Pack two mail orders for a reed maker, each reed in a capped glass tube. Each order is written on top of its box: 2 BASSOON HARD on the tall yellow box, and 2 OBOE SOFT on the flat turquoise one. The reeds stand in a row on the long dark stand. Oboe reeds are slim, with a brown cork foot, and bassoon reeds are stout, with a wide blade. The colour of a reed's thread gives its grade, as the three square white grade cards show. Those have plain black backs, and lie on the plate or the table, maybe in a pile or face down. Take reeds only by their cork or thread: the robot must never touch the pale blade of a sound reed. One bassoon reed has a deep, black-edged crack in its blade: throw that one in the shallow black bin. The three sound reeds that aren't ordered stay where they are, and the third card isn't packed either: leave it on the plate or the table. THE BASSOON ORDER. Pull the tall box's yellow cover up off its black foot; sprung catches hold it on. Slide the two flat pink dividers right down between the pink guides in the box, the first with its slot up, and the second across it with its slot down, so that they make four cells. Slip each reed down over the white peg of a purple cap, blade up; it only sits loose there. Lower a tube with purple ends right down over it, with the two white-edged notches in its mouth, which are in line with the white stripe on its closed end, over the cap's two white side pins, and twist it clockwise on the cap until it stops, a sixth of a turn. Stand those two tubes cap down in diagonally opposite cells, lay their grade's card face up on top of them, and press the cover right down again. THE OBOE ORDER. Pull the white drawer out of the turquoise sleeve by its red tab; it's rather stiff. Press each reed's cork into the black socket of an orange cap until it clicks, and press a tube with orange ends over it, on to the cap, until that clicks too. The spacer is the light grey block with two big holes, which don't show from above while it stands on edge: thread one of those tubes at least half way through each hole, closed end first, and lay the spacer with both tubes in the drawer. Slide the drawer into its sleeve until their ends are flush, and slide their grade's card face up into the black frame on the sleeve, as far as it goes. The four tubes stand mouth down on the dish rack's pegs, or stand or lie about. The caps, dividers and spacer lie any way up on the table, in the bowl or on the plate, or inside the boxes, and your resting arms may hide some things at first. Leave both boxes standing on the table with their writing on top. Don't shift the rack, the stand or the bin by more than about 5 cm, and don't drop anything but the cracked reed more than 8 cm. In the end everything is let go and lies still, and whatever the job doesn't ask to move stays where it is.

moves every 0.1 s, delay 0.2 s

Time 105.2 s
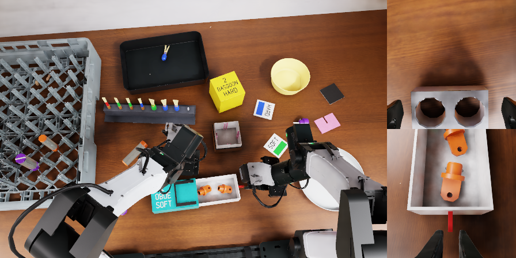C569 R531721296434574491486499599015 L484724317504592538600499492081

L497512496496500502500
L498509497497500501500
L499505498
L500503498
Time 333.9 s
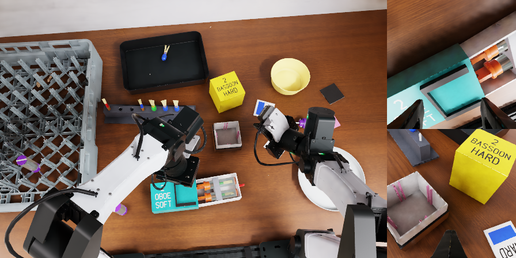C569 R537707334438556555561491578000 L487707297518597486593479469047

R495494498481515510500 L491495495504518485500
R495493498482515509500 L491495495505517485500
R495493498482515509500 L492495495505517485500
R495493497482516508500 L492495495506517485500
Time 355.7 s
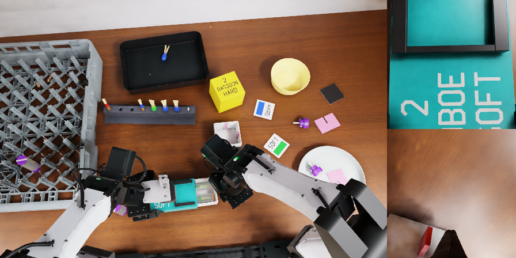C569 R515723289486598486561498420000 L472722288549587506513499401075

R469494503499499509505 L501500500
R462492503499499512505 L502500501500500500490
R457490501499499513505 L503499501
R457488500498499513505 L504499501500500498490
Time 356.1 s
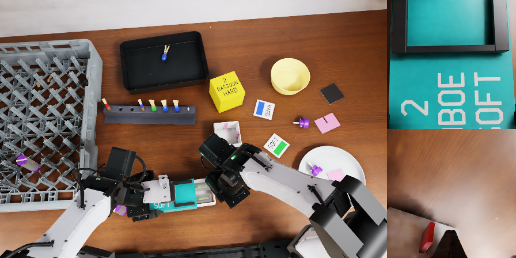C569 R510723289480597484562500422000 L472722288549587506513500401075

R458488499498499513505 L505498501
R460489498497500512505 L505498501
R462489497497500511505 L505498501
R464490497497500509505 L505498501500501497490
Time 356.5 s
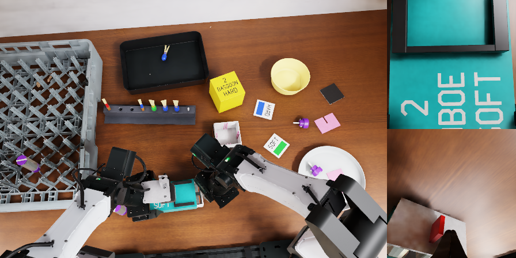C569 R501721288470594483563507423000 L472722288549587506513500401075

R466491497498500508505 L505498501
R469491498498500508505 L505498501
R468490498498499509505 L506498501500500497490
R468490498498498509505 L506498501500500497490
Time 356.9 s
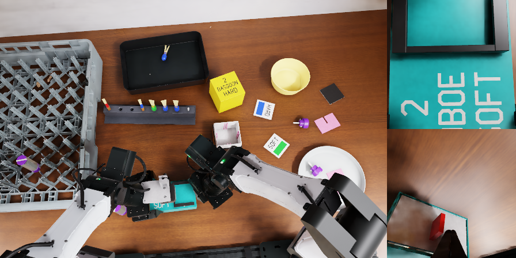C569 R499721288468593483561507421000 L472722288548587506513500401075

R469489498499498509505 L506497501500500497490
R468489498499497509505 L506498501500500497490
R468488498499497510505 L506498501500500497490
R471490499499497509505 L505498501
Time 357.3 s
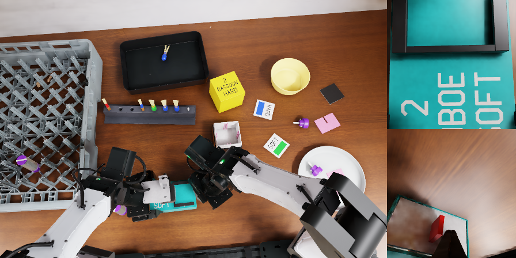C569 R499721288468593483560506421000 L472722288548587506513500401075

R473491499499498508505 L505498501
R480494500499499504505 L503499501500500498490
R486497501500499502505 L502499501
R488498502500500501505 L502499501500499499490
R492499502500500500505 L502499501
R496500502500500499505 L501500501
R498501503500500499505
R500502503500500498505
R503502503501500498505 L501500501
R505503503501500497505 L500500501
R507504504501501496505 L500500500500499500490
R506504503501501497505
R505503503501500497505
R504503502501500497505 L498502500
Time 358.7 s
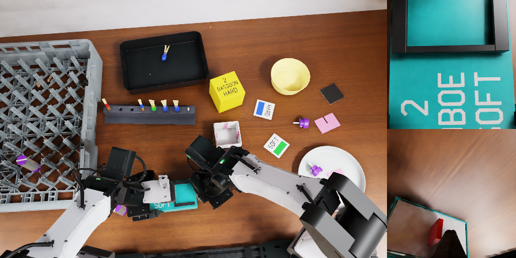C569 R499722288469593483560505420000 L472722288549587506513500401075

R504503502501500498505 L498502500
R503503503501501498505 L498502499
R504503503501501498505 L498502499
R503503502501500498505 L498502499
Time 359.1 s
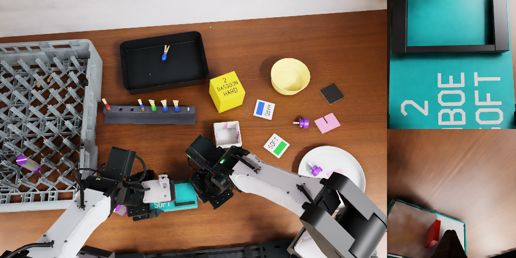C569 R500722288469594483561505421000 L472722288549587507513500401075

R502502502501500498505 L498502499
R502502501500500499505 L498502499
R501502500500500499505 L498502499
R501502499499500499505 L498501499
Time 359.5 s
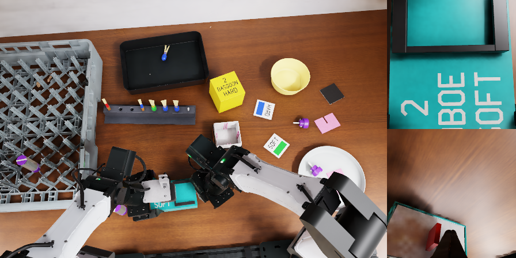C569 R500722289470594484560506420000 L472722288549587507514500401075

R500502499499500499505 L499501499
R500501499499500499505
R499500500500500500505
R498499501500500501505
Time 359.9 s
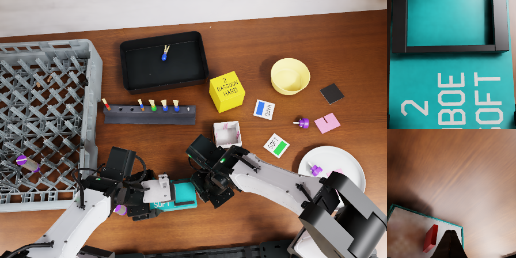C569 R501723288471594483560504420000 L472722288548587507514500401075

R498499501500500501505
R498499501500500501505
R498499501500500501505
R499499500500500500505
R499499500500500500540 L500500500499500500518
R498499501500500501540 L500500499499500500518
R498499501501500501540 L500500499499501500515
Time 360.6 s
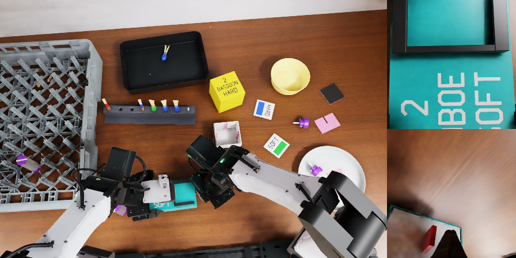C569 R501723288472594483560504420022 L472722288548587507514500401076

R498499501501500501534
R498499501501500501522
R498499501500500501506
hold
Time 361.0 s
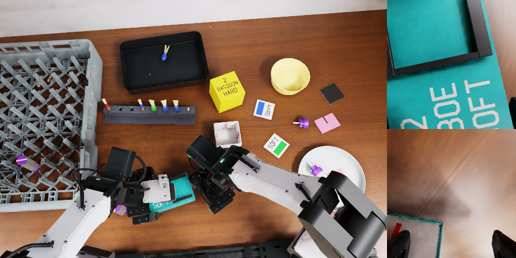C569 R501723288472594483560503420072 L472722288548587507514500401092

hold
hold
R499489504501500502500 L499485504502500500500
R498479506502499503500 L498469507505500499500
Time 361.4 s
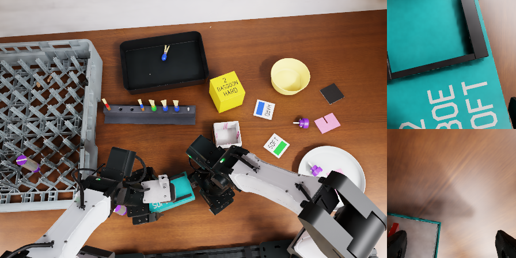C569 R501723288472594483560504420073 L472722288549587507514500401092

R502471508502499503500 L499456510507500498500
R505465508503499504500 L500451510507500497500
R514468516505499503500 L495458509505498498500
R521474524507497501500 L491465509505495499500
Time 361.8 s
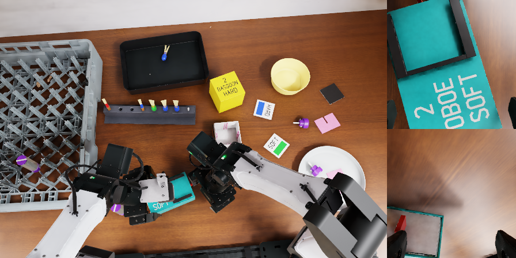C569 R503718289472595483560504420073 L471712287549587506513499401092

R517482521507497500500 L492477508504495499500
R519487523508495499500 L484482509504491500500
R524489526509494497500 L475485510502487500500
R528490531510494496500 L471484512503485500500
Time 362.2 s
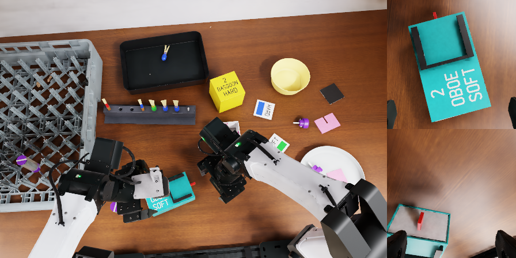C569 R508713295472595486561506421073 L468704288549587509518500402092

R530490532510493495500 L471486511504485501500
R532491532510492494500 L470488509503485501500
R533492531510492494500 L470490507503485501500
R534494530509491492500 L470490506503484501500
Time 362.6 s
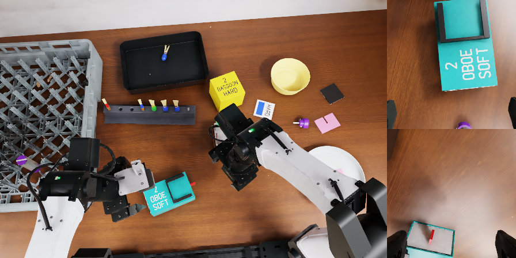C569 R518711305476597493563510423073 L458701290546587517536499407092

R536496529507491491500 L470490504503484501500
R537496529507491491500 L470489504503485501500
R539498527505491491500 L471489502503485501500
R541499524504491490500 L471489500503485501500
